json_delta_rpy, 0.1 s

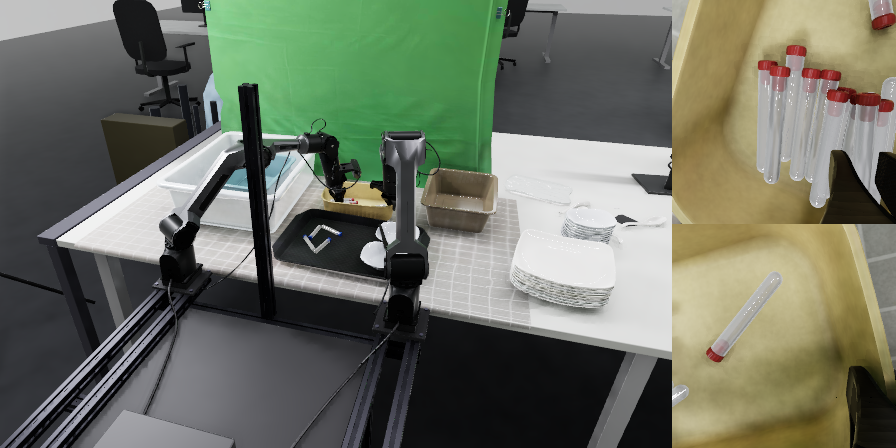R 446 -191 57, 33 -1 -94, -18 -98 -6, 8. L 453 -10 46, 20 -13 -97, -90 -43 -13, 20. Camera -906 -398 774, 83 24 -50, 28 -96 0

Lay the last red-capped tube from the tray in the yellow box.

{"right": {"grip": 0.02}, "left": {"position": {"x": -1.4, "y": -1.1, "z": 10.7}, "rotation": {"roll": -0.4, "pitch": -0.6, "yaw": 0.0}, "grip": 0.21}}
